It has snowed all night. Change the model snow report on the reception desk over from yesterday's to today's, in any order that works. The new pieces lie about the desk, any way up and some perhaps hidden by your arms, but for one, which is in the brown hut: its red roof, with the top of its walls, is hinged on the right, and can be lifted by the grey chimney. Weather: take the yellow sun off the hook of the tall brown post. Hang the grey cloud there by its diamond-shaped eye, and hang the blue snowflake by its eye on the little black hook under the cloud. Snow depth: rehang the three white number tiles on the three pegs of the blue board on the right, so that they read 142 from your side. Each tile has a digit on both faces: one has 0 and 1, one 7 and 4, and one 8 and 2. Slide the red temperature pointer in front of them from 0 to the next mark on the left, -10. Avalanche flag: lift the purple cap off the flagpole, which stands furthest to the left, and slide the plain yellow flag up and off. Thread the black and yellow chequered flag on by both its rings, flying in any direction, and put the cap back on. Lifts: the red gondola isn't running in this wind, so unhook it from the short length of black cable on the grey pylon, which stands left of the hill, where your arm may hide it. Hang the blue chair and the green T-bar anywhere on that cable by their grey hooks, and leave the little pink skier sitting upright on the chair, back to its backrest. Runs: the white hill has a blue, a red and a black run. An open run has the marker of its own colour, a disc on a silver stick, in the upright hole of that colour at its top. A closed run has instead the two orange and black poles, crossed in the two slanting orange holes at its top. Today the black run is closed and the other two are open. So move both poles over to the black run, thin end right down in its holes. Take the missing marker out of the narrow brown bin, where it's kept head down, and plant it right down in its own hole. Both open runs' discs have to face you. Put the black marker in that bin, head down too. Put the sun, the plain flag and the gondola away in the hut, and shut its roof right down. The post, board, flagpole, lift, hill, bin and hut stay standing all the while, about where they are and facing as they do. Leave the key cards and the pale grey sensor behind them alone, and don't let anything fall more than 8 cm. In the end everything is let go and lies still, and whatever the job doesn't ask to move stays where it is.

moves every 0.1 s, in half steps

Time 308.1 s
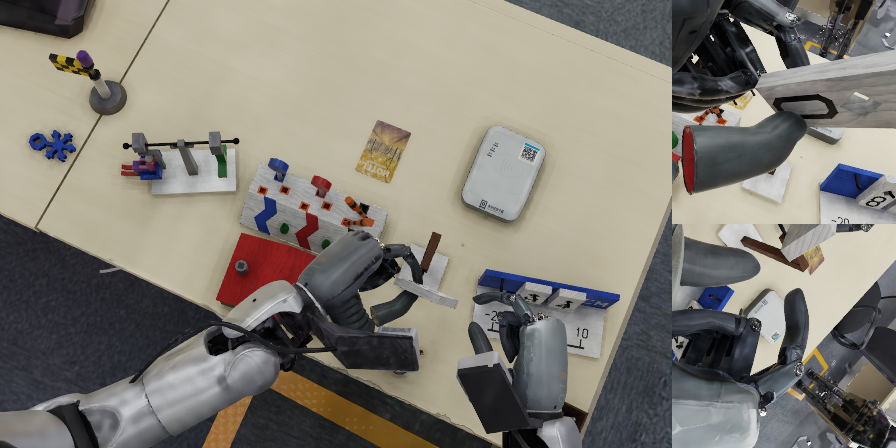C574 R542744292424549543514448584020e559758187 L528756304579560490466531411008e428755257

R495490496516488476500
R495490496517488471500
R496490498519490470500
R496490498518488472500
R498490497518488472500 Le493500516
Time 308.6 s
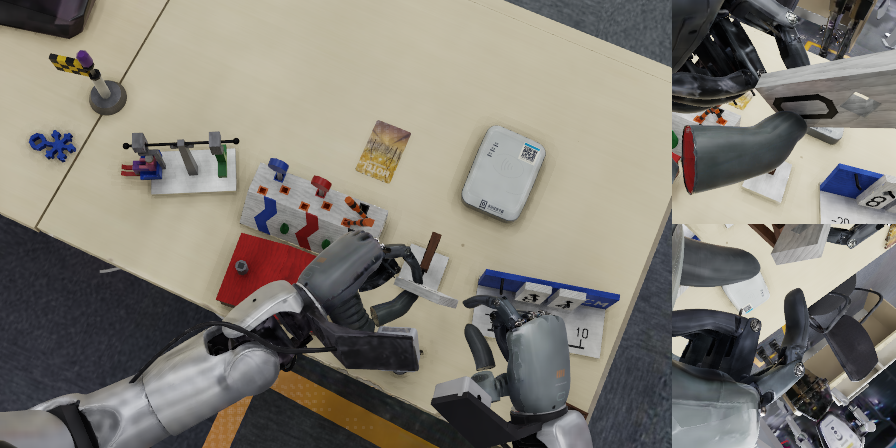C574 R540741290433559544491434575021e566757189 L528756303579560490466531411008e428755257

R498488497519488470500 Le493498516
R495488496519488470500
R496488498520488471500
R496490498518488472500
R496490498517490471500
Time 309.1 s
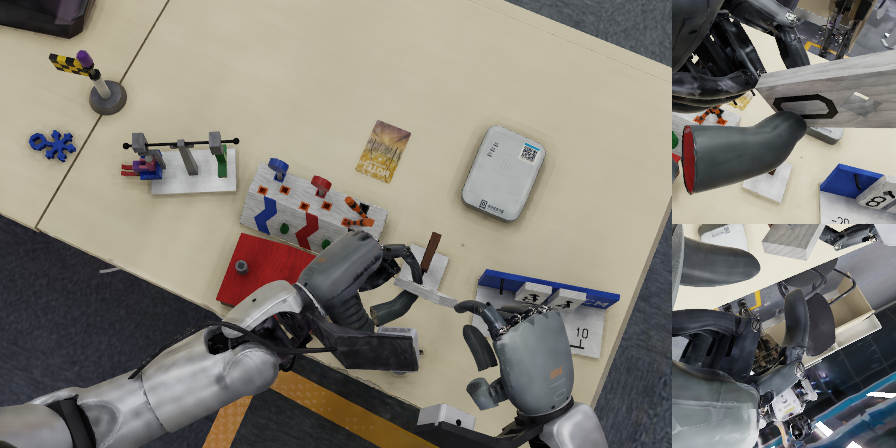C574 R538738289444568548465428560021e573754192 L528756303579560490466531412008e427755260

R496488498519490470500
R496486498520488471500 L502494499499514506496
R496486498520488471500 L501488497497528511496
R496488498520488471500 L499480503497530511496
R496488498520488471500 L498480504497530511496
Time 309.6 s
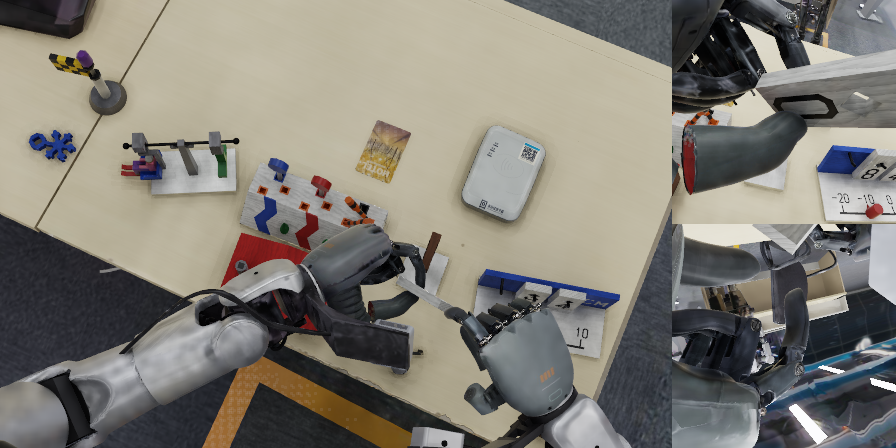C574 R536735288457571555441431543021e580751196 L528754302571565474447525419008e425753267

R496488498519488470500 L498478504498530513496
R496486498519488470500e546472521 L499478506498530513496
R496486498520488471500e549468522 L500478504498530513496
R503484498520490471500 L499482506498530513496
R499484498520490471500 L499482506498530513496
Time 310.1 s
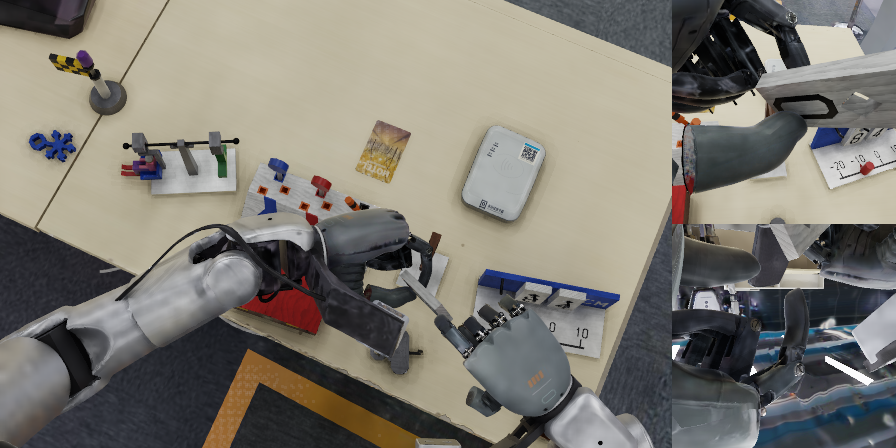C574 R535733287469571563421444525021e588745200 L528750301552571453423514437008e427748281

R495484496520488471500 L499482506498530513496
R495484496520488471500e545458527 L499482503498530513496
R495484496520488471500e550452528 L501482502497530514496
R506480501522490467500 L501482502497530514496
R499482498521488469500 L502482503498530513496
